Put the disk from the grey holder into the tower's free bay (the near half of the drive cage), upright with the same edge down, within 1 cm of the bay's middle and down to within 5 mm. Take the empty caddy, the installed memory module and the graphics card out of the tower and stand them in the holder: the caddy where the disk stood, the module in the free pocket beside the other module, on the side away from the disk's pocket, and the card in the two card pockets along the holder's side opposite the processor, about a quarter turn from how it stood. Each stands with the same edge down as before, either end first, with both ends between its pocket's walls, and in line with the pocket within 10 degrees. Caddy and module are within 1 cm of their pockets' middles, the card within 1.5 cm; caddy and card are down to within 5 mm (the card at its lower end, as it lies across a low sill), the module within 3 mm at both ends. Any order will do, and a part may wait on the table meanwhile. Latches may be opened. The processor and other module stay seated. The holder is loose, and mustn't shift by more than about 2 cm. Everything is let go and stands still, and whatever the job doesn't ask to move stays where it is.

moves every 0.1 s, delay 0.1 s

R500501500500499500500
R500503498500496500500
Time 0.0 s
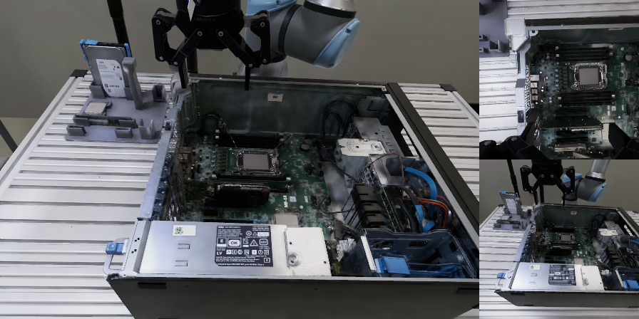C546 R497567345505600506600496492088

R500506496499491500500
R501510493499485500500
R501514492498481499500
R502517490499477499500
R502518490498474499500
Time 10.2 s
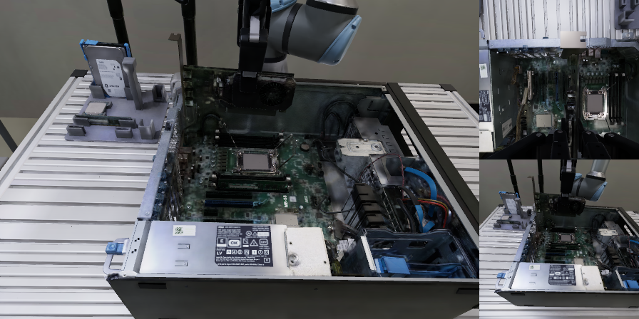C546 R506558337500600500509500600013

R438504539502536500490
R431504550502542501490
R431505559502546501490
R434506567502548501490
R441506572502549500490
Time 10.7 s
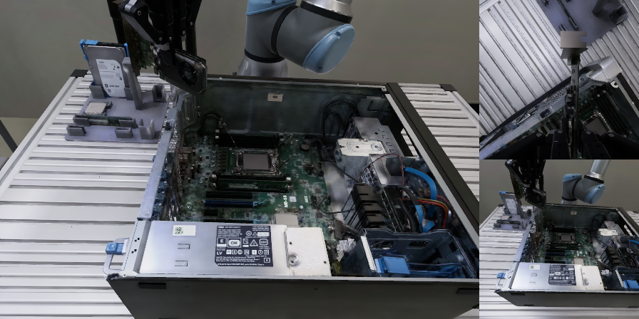C546 R477560358500600503565498576013

R450506574502548500490
R460506571502545500490
R471507565502541500490
R480506556502535500490
R487505543501526500490
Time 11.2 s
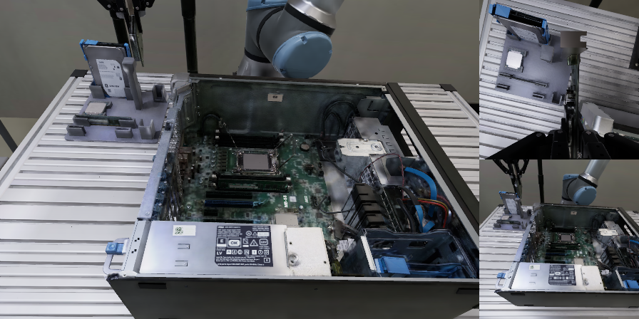C546 R458562389502600505599497515013

R493503527501516500490
R498502512500507500490
R500501503
hold
hold
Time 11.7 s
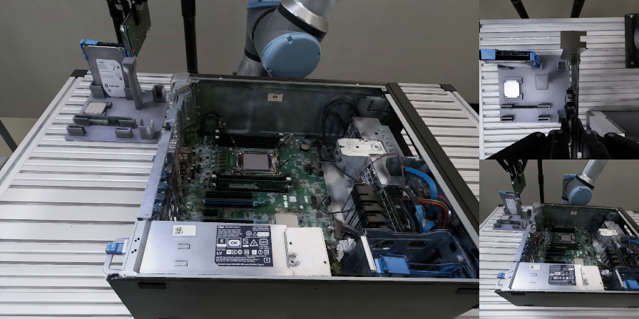C546 R455563399503600505600497496013

hold
R499509500
R495530499
R492556499501499500490
R495575500
R501578502
R507568503
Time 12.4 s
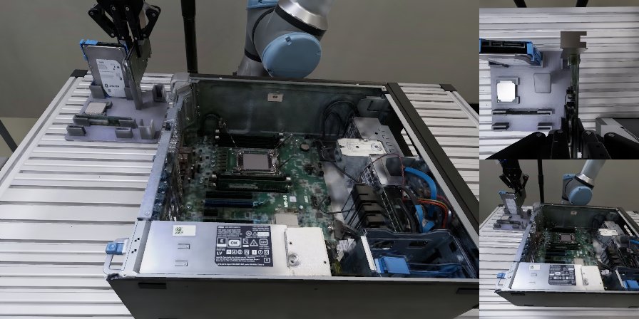C546 R453584399503600506600497496013

R507545503500499501490
R505521502
R501505501
hold
hold
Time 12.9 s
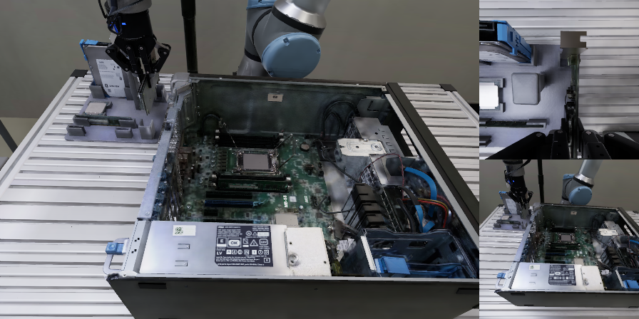C546 R455599399502600506600498497013

hold
R500502501
R501503501
R501507501
R500510500
R500512500
R500511500
R501509500
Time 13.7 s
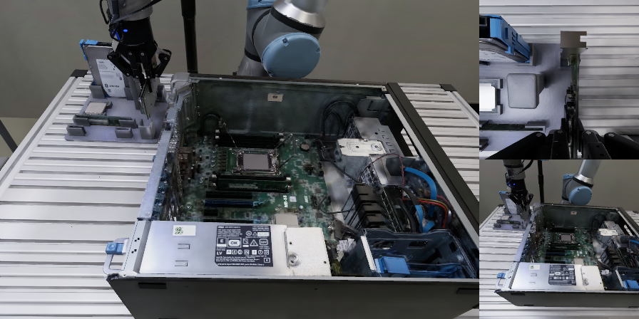C546 R455602399502600506600498497013

R500508500
R500507500
R500507500
R501507500
R501506500
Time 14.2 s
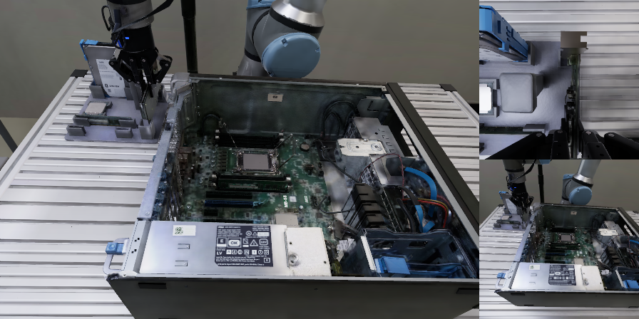C546 R455605399502600506600498497013

R500505500
R500504500
R500504500
R501504500
R500504500
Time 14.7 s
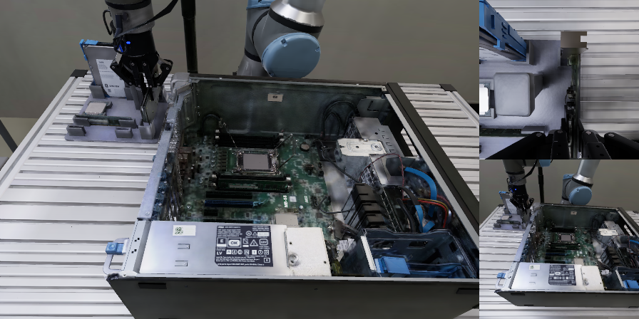C546 R455607399502600506600498497013

R501504500
R500503500
R501503500
R500503500
R500503500
